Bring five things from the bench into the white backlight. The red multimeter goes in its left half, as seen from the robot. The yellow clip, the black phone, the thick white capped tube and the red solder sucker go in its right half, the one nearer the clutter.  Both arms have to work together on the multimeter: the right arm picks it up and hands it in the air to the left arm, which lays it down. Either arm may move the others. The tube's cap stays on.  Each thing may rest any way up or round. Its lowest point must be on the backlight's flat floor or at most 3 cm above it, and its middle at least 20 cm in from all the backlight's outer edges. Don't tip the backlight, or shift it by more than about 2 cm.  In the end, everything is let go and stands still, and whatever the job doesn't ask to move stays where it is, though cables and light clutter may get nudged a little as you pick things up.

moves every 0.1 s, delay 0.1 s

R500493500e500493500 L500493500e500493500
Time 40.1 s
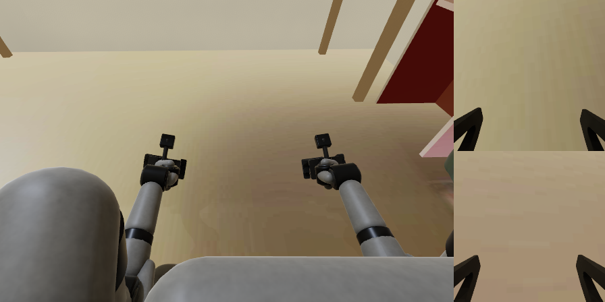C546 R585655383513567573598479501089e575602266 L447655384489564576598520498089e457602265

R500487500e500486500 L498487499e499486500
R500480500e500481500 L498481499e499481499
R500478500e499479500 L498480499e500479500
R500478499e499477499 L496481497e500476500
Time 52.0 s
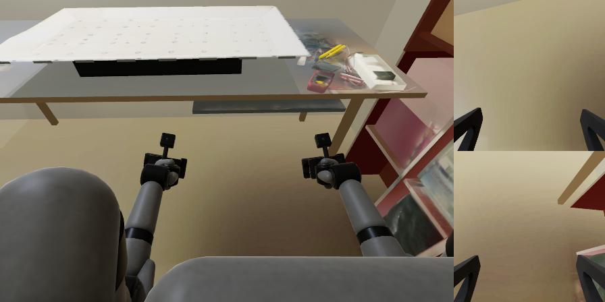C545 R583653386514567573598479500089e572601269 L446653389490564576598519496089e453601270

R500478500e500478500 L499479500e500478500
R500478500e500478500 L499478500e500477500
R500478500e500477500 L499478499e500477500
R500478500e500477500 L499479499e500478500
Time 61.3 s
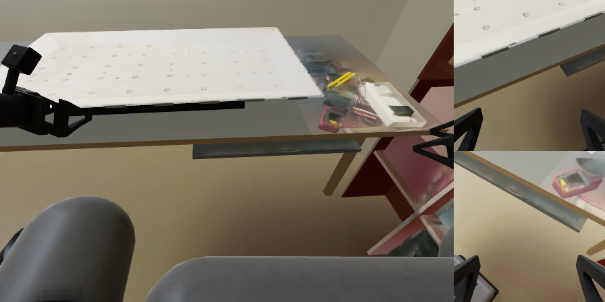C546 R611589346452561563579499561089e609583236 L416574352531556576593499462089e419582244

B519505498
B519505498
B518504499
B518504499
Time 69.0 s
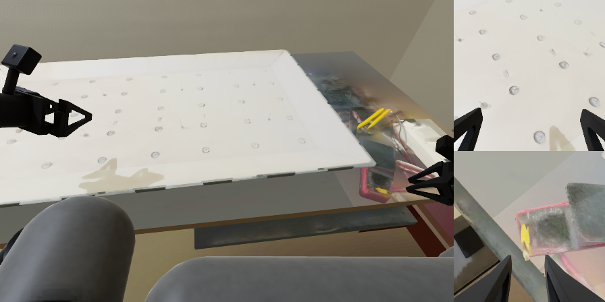C546 R614613330446573542559498581030e612581224 L421573350532556576593499462089e423581242

R500502499
hold
hold
hold
hold
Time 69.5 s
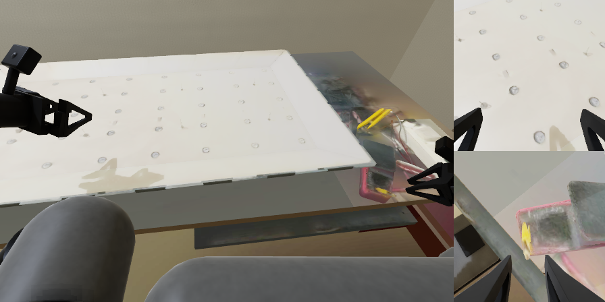C546 R614613330445573541559498581030e612581224 L421573350532556576593499462089e423581242

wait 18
R498503501
R495507502
R492511504
R492512507
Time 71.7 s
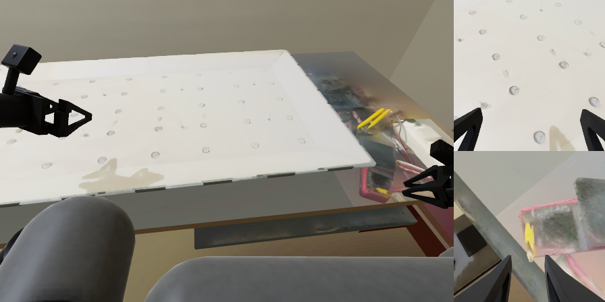C546 R613617330445573540559500581030e612582224 L421573350532556576593499462089e423581242

R490512508
R491510509
R492507509e496507505
R492506508e495508505
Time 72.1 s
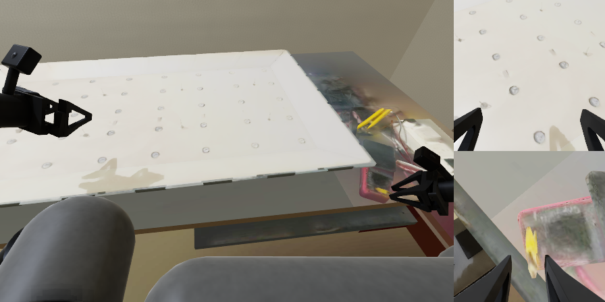C546 R610623332445574539559500581030e612582225 L421573350532556576593499462089e423581242

R494501507
R496500505
R497500503501501500470
R498500502501501500470
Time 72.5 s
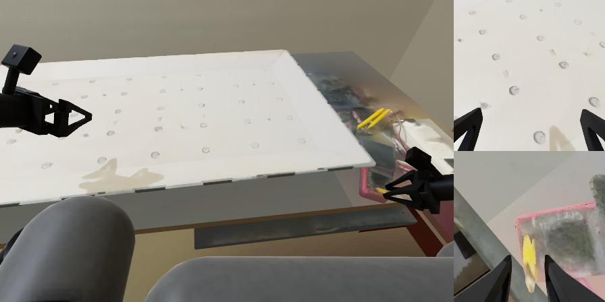C546 R608625334446574540558499581017e611584226 L421573351532556576592499462089e423581242

R498499501501500501483
R498499501501501501491
R498499501500501501491
R499499501500501500491
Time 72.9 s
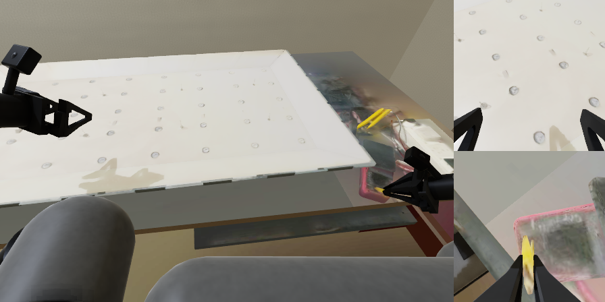C546 R608625334445574540558499581010e611584226 L421573350532556576593499462089e423581242

hold
hold
hold
hold
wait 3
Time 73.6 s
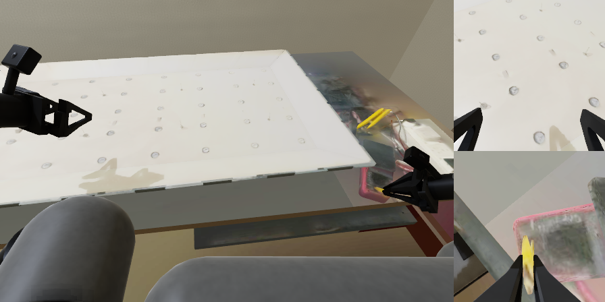C546 R607625334446574541559499581010e611584227 L421573351532556576593499462089e423581242

R499490504500500503491
R498481509499501506491
R496466519498502512491
R497456527497503516491
R497448535496503520491
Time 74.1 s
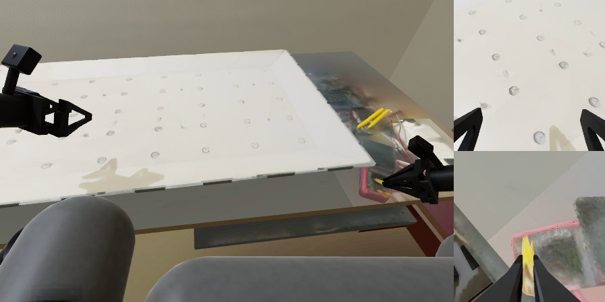C546 R606616340437566540561511578010e613583234 L421573350532556576593499462089e423581242

R497444539496503522491
R491446540497503518491
R486450538498504513491
R474461535500504505491
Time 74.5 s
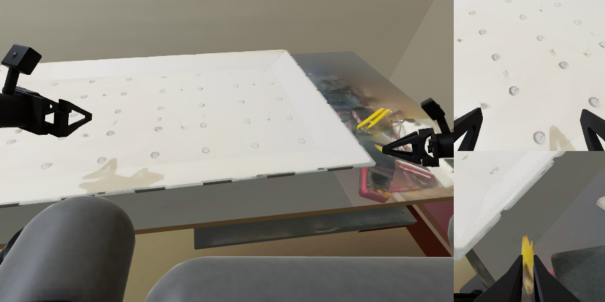C546 R601599354423551539559533574010e616578249 L421573350532556576593499462089e423581242

R467470534502505498491e501489526
R453480531503504492491e498493524
R448485529503504488491
R448484530504503487491
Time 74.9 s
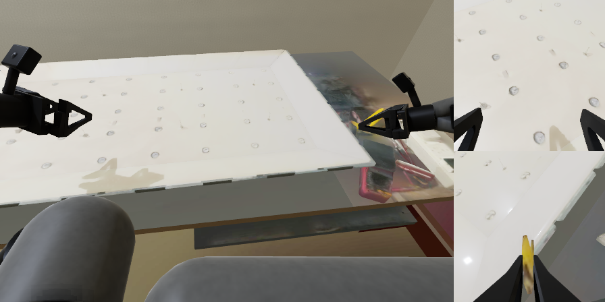C546 R584593366432559544567526569010e615575261 L421573351532556576593499462089e423581242

R450484531505504486491
R450483532505505486491
R447481531505504486491
R448483531504502488491
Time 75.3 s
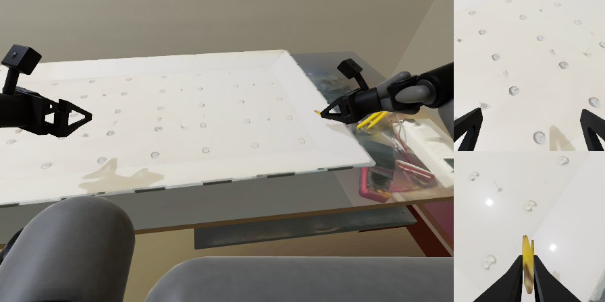C546 R563592377449570550575508566010e608574276 L421573351532556576593499462089e423581242

R448486530504501490491
R449496528503498493491
R446502525502494497491
R448508523501491500491
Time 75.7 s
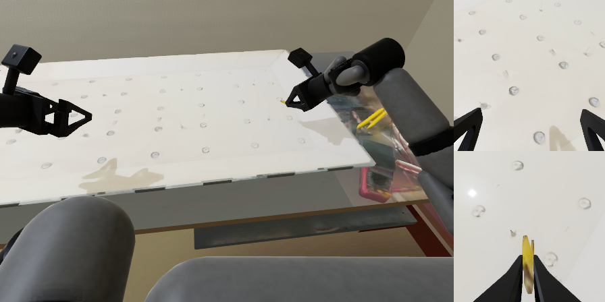C546 R544592386455574550574498568010e597571289 L421573351532556576593499462089e423581242

R448510522501488501491
R447512519500487502491
R448513518500488502491
R457511515500490502491
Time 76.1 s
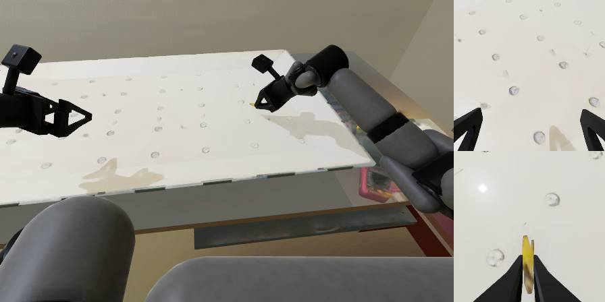C546 R521600395448574542561498579010e585567299 L421573351532556576593499462089e423581242

R466511511500492502491
R482509507500496501491
R491508503
R497504502
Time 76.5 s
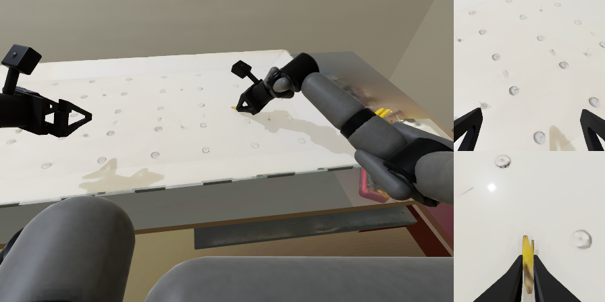C546 R512604397444574538555499583010e578565303 L421573351532556576593499462089e423581242

R500502502
R501500501500499501521
R501499501500499501521
R502500501500500500517
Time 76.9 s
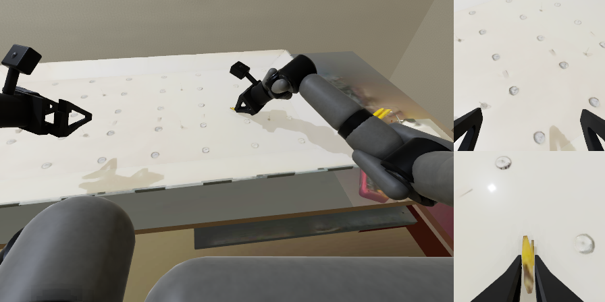C546 R511605398443573538554499584027e577565303 L421573351532556576593499462089e423581242

R503500501
R502500500
hold
R502500501
R502500501
R502499501
R502499501
R502499501
R502499501
R502499501
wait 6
R502492499
R504484498
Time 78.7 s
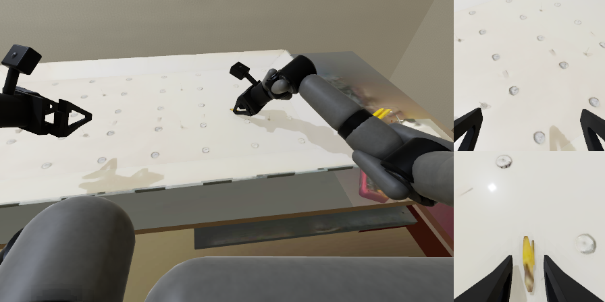C546 R511605398444574538554499584029e578565302 L421573351532556576593499462089e423581242

R512475495501498505500
R520469493503497509500
R538475490505497515500
R548485484506495521500
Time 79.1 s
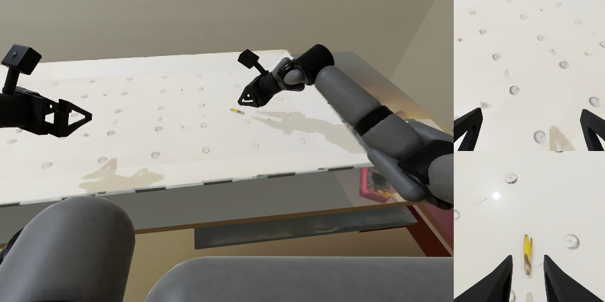C546 R517592395433564539551500586029e586567297 L421573350532556576593499462089e423581242

R558494480506494524500
R561497478506493526500
R558495476508493524500
R557493476509493522500
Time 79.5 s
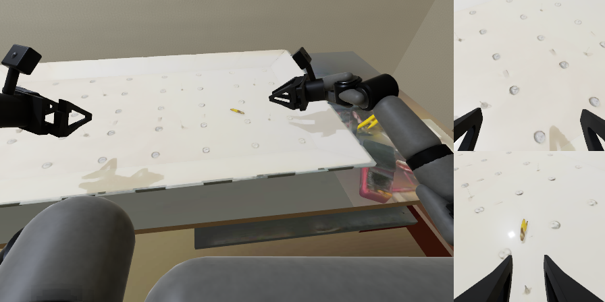C546 R538588390414535538542506590029e599576284 L421573351532556576593499462089e423581242

R554495474512494512500
R556498474515496504500
R555500471519497494500
R554501470521498488500
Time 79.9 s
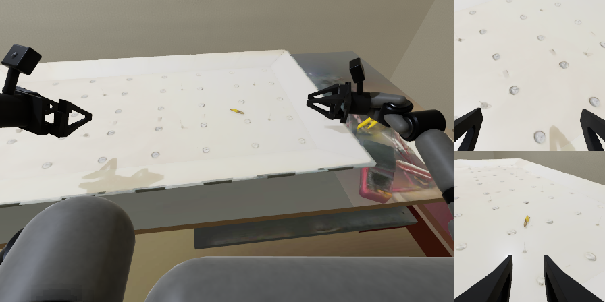C546 R564584379408515536535488593029e606582270 L421573351532556576593499462089e423581242

R554504469522500484500
R553505469522500482500
R549511468520501482500
R548515468519502483500
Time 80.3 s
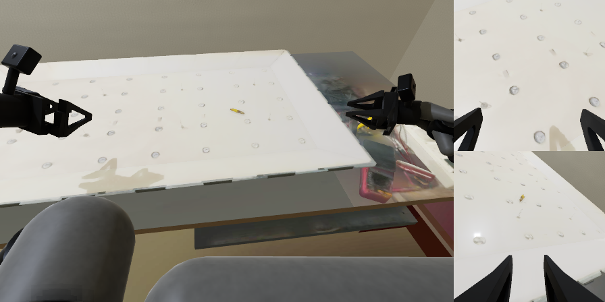C546 R585584367413522544528450582029e610583258 L421573350532556576593499462089e423581242

R546526467517504483500
R544532466516506483500
R541535465515507484500e496508472
R540535466515508484500e494509476
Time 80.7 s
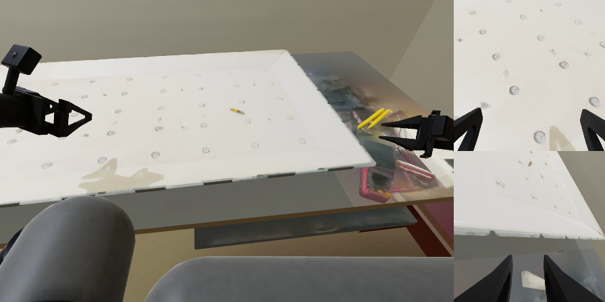C546 R602593356422530554519428567029e610587250 L421573350532556576593499462089e423581242

R538536467514510484500
R537533470515512486500
R529532475514513489500
R524529480513514491500
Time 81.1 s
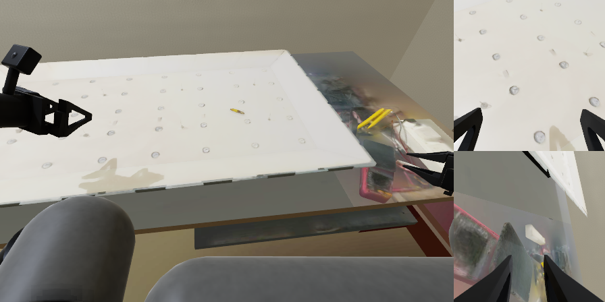C546 R619609342441533574508411546029e603593243 L421573351532556576593499462089e423581242

R514518488510511494500
R508511494507508497500
R503500500505504499500
R501497502503502500500
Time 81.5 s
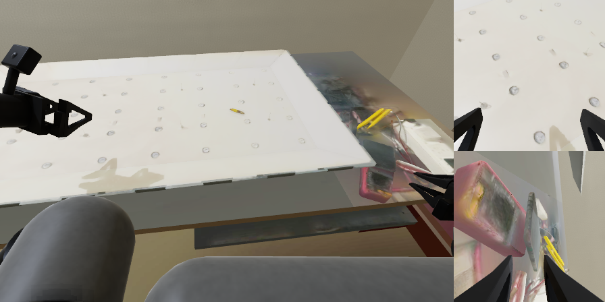C546 R624615338452529583507407536029e594599243 L421573350532556576593499462089e423581242

R500497501
R500496500e502498497
R501496500e503498496
hold
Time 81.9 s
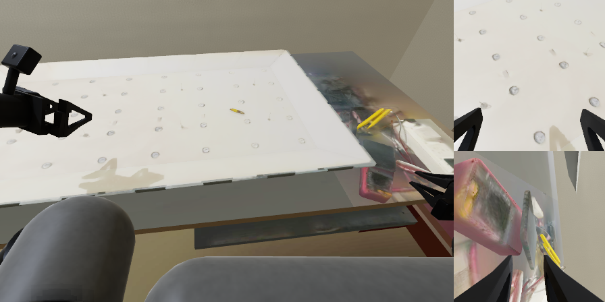C546 R624615339453527584508406534029e593600244 L421573350532556576593499462089e423581242

hold
R500498501
R500498501
hold
R499498500
R499498500
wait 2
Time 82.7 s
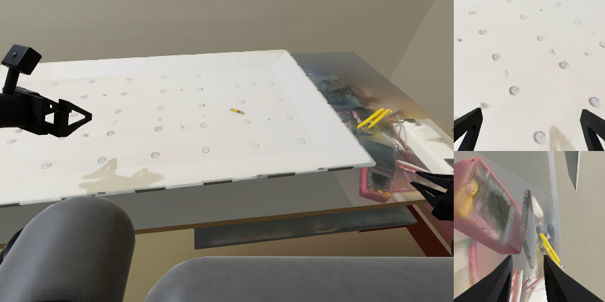C546 R624615339453527584507406534029e594600244 L421573350532556576593499462089e423581242

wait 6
R499503503
R497508506
R495512511
R492513513
R491510515e498500508
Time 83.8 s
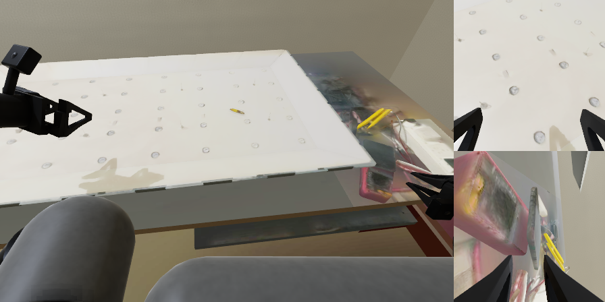C546 R623619342453529584506407536029e593600247 L421573350532556576593499462089e423581242

R491506515e499499504
R491503514
R493499514
R492496516
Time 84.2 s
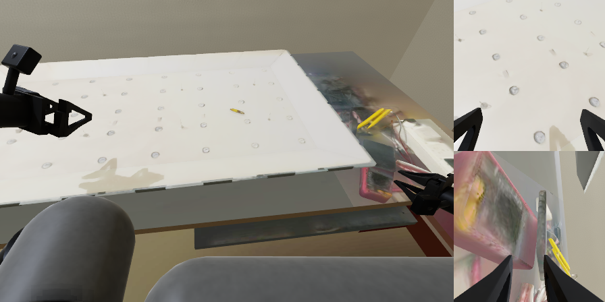C546 R620622346453529584506407536029e592600249 L421573350532556576593499462089e423581242

R490498515e499500502
R492498511e501499498
R494500506
R500501501499501500471
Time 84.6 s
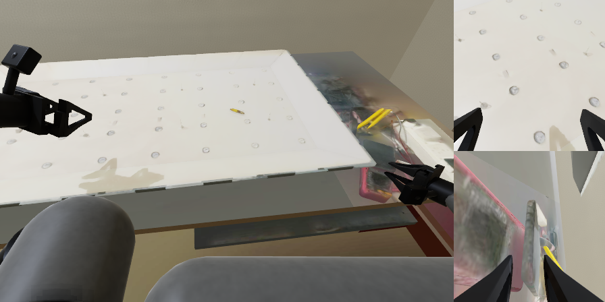C546 R617621352452527584507406534029e592600251 L421573350532556576593499462089e423581242

R501500501499501500471
R500499500500500500485
R501502499499500500491
R501502499499500500491
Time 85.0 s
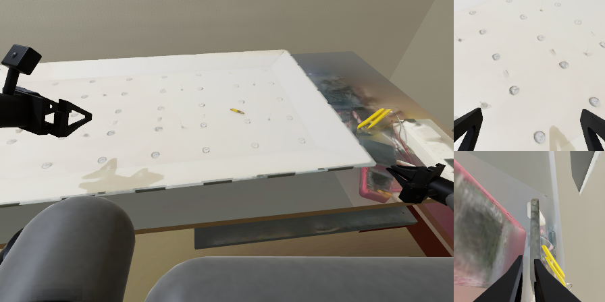C546 R617620352453526584508406534010e592600251 L421573350532556576593499462089e423581242

R501502499499500500491
hold
hold
hold
hold
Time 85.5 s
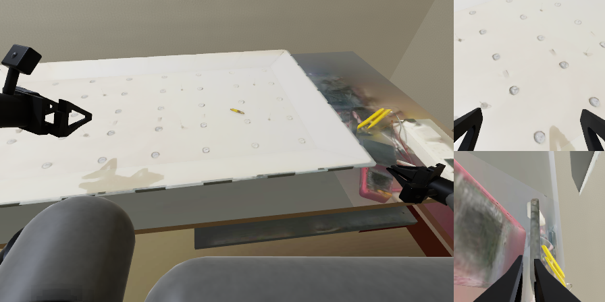C546 R617620352453526584508406534010e592600251 L421573350532556576593499462089e423581242

R500490498501499502491
R501479498504498503491
R502461497509495506491
R501447497513492509492
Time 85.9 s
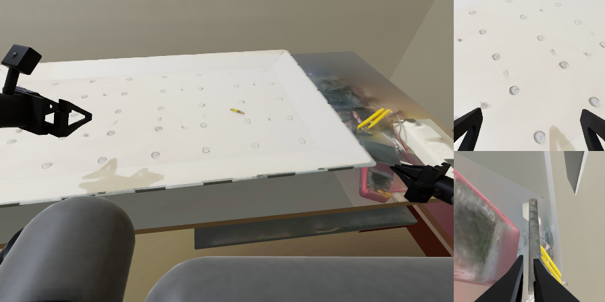C546 R617615350449522583511406532009e596598249 L421573350532556576593499462089e423581242

R497436500515491511492e530479493
R492434503514491511492e528479493
R478441508509491512492
R468446513506492512492
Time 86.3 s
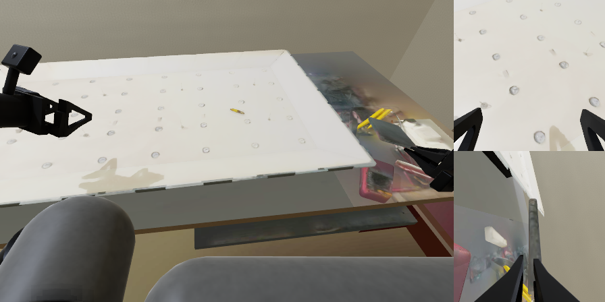C546 R615596351439503579522404520009e603593247 L421573351532556576593499462089e423581242

R455454516502491511492
R450457518500491511492
R448457518500491511492
R449455518500492511492
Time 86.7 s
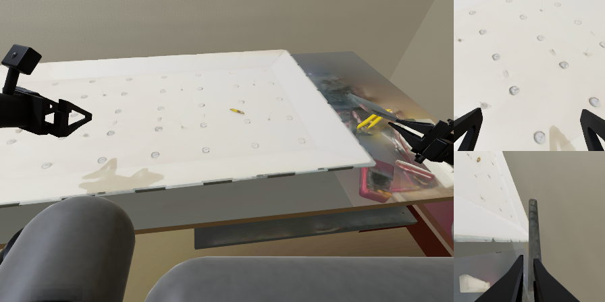C546 R596580358430493571534409525009e605592247 L421573350532556576593499462089e423581242

R449458519501494509492
R447464519501496507492
R444477519501500502492
R443486519501503498492
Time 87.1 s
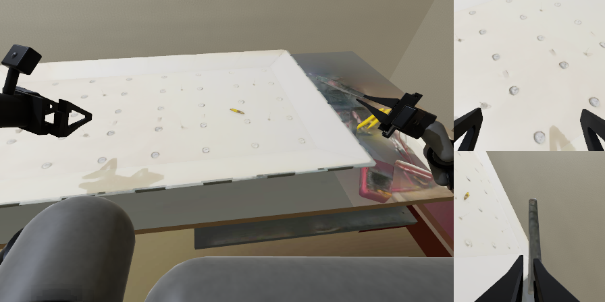C546 R577571365427491568538413530009e603593250 L421573350532556576593499462089e423581242

R442492519501504495492
R442494520500506494492e487506513
R442493520501506494492
R441493519502506493492
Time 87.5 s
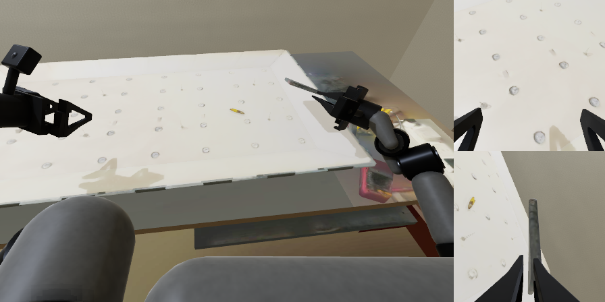C546 R554575374431502573532411533009e597597254 L421573350532556576593499462089e423581242

R442493519501506493492
R443491520501507493492
R442489521502507493492
R442487521503506494492
